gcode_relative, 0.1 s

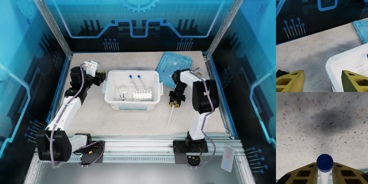R 251 -230 45, -41 14 -90, -35 -94 1, 14. L 380 225 251, 85 -39 -36, -42 -91 0, 43. Camera -165 2 959, 50 0 -87, 0 -100 0

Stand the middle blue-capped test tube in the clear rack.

T1 G91 G1 X0.3 Y-0.1 Z-0.6 A0.0 B0.0 C0.0 S8.0
T2 G91 G1 X0.0 Y0.0 Z0.0 A0.0 B0.0 C0.0 S42.6
